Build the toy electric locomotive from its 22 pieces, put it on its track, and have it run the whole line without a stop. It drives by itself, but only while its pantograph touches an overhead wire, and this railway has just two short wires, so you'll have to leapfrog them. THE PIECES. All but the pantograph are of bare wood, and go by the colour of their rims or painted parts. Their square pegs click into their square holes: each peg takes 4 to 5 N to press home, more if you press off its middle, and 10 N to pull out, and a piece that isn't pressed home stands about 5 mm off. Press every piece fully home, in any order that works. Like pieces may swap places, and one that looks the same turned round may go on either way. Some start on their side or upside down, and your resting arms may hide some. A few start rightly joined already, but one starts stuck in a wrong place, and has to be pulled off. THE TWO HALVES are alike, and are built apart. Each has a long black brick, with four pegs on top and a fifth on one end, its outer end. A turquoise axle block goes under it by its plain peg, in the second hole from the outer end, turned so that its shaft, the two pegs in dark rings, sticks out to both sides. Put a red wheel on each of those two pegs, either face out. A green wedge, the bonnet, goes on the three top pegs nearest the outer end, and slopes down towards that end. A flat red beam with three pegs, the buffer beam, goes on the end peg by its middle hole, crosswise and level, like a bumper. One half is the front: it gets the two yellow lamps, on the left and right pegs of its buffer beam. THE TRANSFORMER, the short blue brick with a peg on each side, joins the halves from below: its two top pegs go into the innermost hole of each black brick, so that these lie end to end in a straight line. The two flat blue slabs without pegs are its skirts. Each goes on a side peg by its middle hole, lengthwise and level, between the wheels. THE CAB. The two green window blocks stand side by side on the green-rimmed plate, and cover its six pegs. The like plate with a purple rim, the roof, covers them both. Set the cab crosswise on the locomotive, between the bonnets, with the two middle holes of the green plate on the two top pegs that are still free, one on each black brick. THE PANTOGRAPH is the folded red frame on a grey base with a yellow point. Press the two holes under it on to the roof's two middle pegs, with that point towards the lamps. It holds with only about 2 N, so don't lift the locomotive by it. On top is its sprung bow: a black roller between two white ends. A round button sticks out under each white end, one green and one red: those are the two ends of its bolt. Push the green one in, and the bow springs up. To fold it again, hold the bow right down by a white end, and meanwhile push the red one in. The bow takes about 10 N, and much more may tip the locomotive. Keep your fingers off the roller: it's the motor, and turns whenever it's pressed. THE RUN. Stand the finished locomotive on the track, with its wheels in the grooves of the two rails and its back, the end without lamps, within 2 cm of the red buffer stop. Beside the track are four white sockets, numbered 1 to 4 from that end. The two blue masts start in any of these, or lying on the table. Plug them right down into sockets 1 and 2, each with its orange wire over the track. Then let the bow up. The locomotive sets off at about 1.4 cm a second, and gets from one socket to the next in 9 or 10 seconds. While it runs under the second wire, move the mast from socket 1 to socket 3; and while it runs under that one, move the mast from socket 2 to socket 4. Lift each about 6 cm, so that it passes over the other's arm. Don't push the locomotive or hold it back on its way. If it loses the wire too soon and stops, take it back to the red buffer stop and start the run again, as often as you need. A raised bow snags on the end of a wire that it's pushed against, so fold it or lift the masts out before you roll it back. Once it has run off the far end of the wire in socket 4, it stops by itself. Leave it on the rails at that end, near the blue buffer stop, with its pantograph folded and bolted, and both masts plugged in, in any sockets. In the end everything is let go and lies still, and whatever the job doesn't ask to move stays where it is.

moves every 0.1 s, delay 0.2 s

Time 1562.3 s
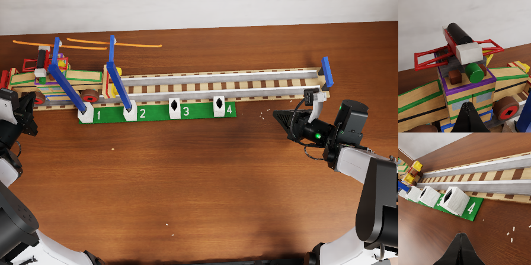C569 R550700346425532558562562547000 L395685352529518594596501471000

L512495506501503498500
L511494504501503499500
L511494503502503499500
L512493503502503499500
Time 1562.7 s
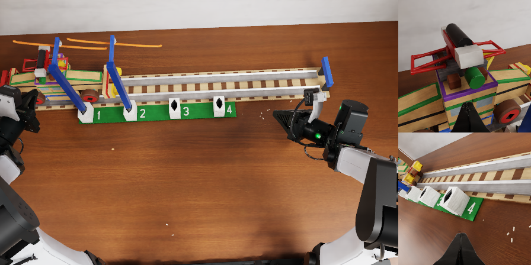C569 R550700346425532558563562547000 L396685354529519594596501471000

L512494503501504499500
L512495503501504498500
L512495503501504499500
L512495502501504499500
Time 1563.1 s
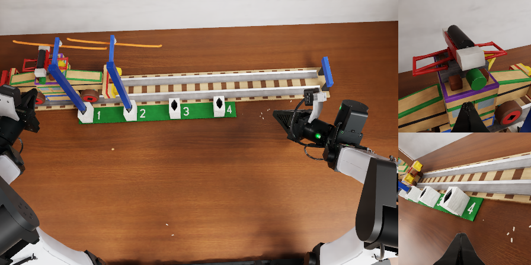C569 R550700346425532558563562547000 L396685354528518594596501471000

L513494502501504499500
L513494502501504499500
L513494502501504499500
L513494502501504499500
L513494502501504499500
L510494502501503499500
L507494500
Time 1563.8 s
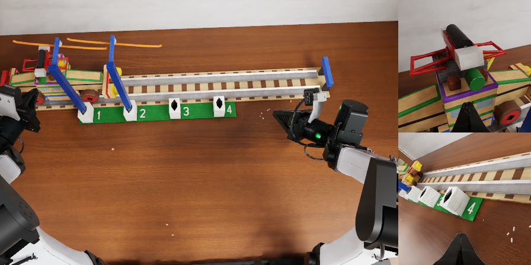C569 R550700346425532558562562547000 L396685355529518594595501470000

L505494499
L504494499
L504494499
L504494499
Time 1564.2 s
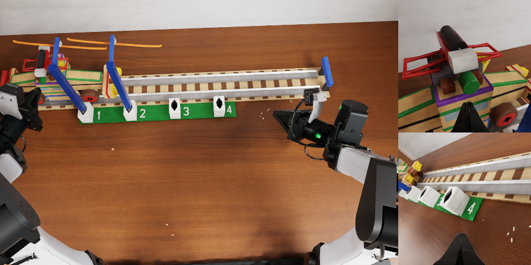C569 R550700346425532558562562547000 L398685355530518594595500469000

L504494499
L504494499
L504494499
L503495499
L502495499
L501496499
L501496499
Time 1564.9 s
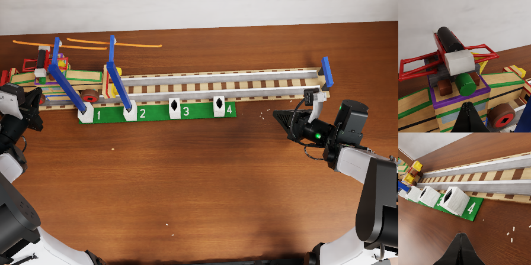C569 R550700346425532558562562547000 L398685355531518593595500468000

L501496499
L501497499
L500498499
hold
hold
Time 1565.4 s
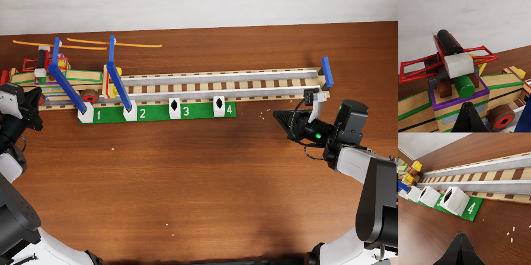C569 R550700346425532558562562547000 L398684355531517593595500468000

L503498500501501500500
L505498501502503500500
L505499500
L503501500
L502502500
L501503500
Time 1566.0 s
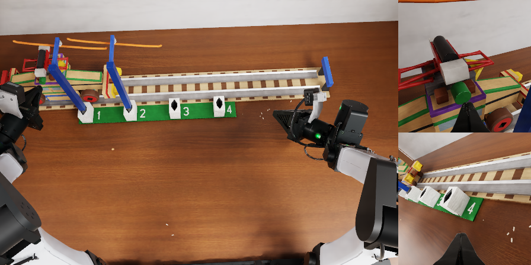C569 R550700346425532558562562547000 L399683355533516593594501466000

L500503500
L500503500
L500503500
L500503500
L500503500
L500503500
L500503500
L500503500
L500503500
L499504500
L498505501499499500500
L498505501
L498505500
L498505500
L498505501
L498505501
L498505500
L498505501
L498505501
L498505501
L498505500
L498505500
L498505501
L499505501
L498505501
L498505501
L498505500
L498505500
L498505500
L498505500
L498505500
L498505500
L498505500
L499505500
L499504500
L499503500
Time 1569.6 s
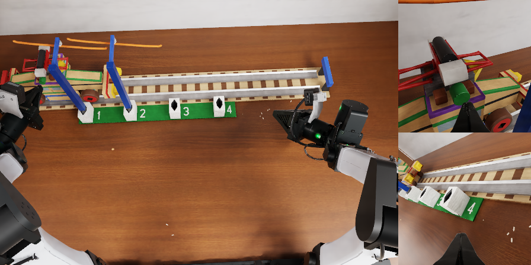C569 R550700346425532558562562547000 L400683355533516593594501466000

L500502500
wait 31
L500500504500498501500
L499500508500496502500
L499500510500494503500
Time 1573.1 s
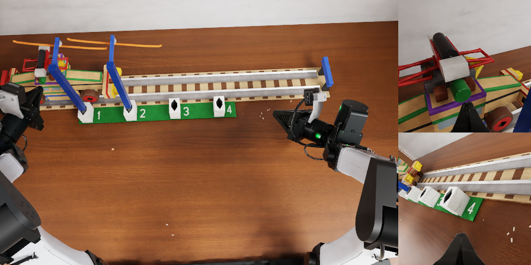C569 R550700346425532558562562547000 L399684355533516593594501467000

L497499511500493503500
L496499509500493503500
L496499507500494502500
L496499504500496501500
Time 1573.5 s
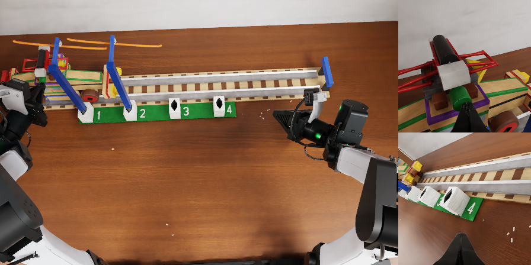C569 R550700346425532558562562547000 L400684358529517594595504470000

L496498502
L497499494500502498500
L498499487500507496500
L498498474499507496540
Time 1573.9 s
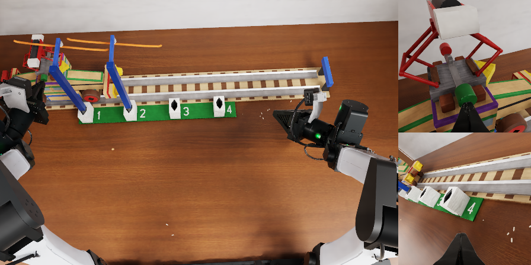C569 R550700346425532558562562547000 L400684359526518595596505473000

L495496462499506496540
L495489456501504498523
L495476455505505502500
L496472460506505503500
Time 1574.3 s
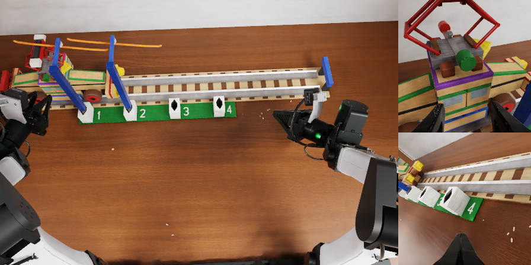C569 R550700346425532558562562547000 L399689351531521593595496470039

L506489476504501504500
L517507492501496504500
L522521501498492502500
L514514504497493501500
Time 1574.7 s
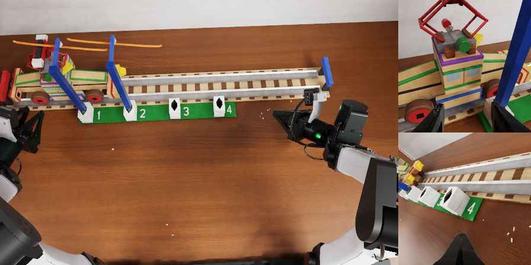C569 R550700346425532558562562547000 L398687341531519593595498469039

L512514506497488499500
L516516509499484500500
L524524509497482498500
L526526505497477494500
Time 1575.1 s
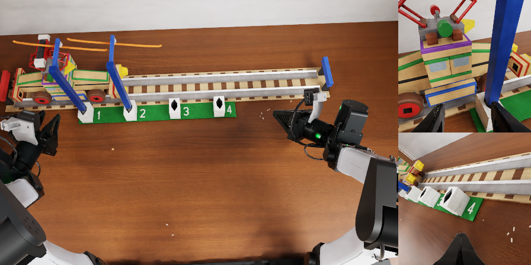C569 R550700346425532558562562547000 L406693342524520595597503475039

L523522500500473493500
L510515498500476493500
L492510512499481493500
L481500525501486496500
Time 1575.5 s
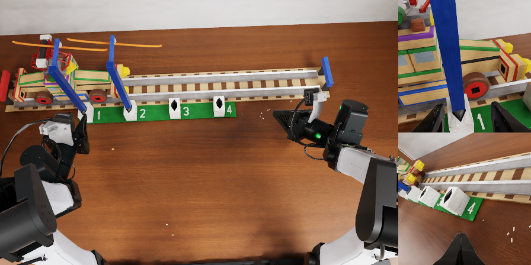C569 R550700346425532558562562547000 L421700343511518598599503488039

L482491532504491498500
L488487530505494499500
L491491525504496499500
L493494522503497499500
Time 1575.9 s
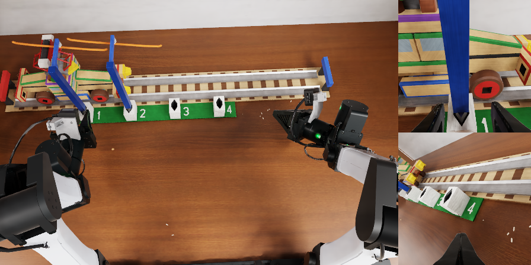C569 R550700346425532558562562547000 L419703349500520598600500500039

L494494519502497499500
L495493516502498499500
L495491514503498499500
L495492510503499499460
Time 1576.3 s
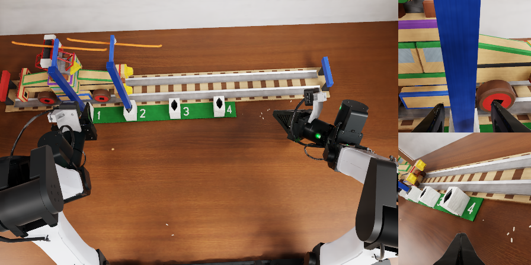C569 R550700346425532558562562547000 L419703354498519598600500502039

L496492507502499499460
L498490505503500499485
L499488505503500499484
L499491505503500499484
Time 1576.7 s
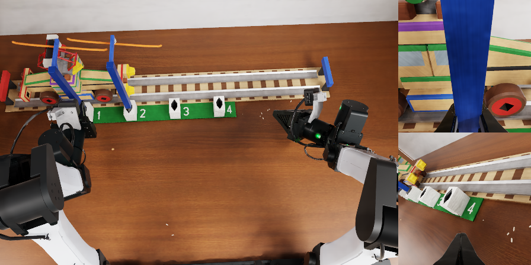C569 R550700346425532558562562547000 L418704355496519598600501504016

L499493505
L499491505
L499489505503500500490
L499489505503500500490
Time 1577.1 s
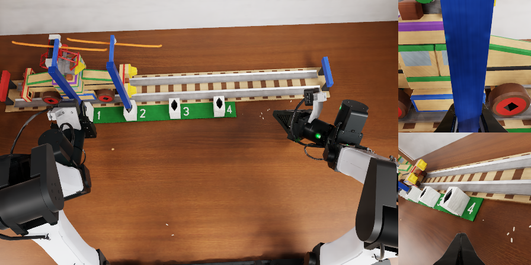C569 R550700346425532558562562547000 L418704355496519598600501504016

L499489505503500500490
L499489505503500500490
L499489505503500500490
L499489505503500500490
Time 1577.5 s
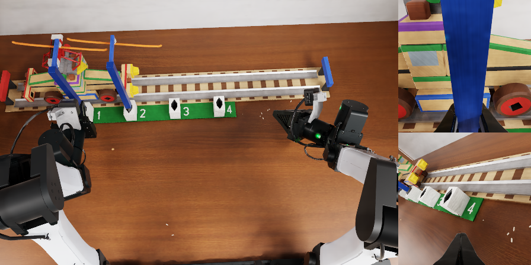C569 R550700346425532558562562547000 L418704355496519598600501504016

L499489505503500500490
L499489505503500500490
L499489505503500500490
L499489505503500500490
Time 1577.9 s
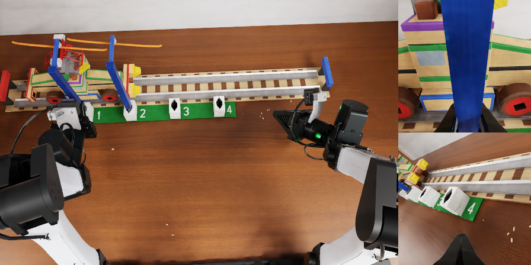C569 R550700346425532558562562547000 L418704355496519598600501504016

L499490505503500500490
L499490505503500500490
L499490505503500500490
L499490505503500500490
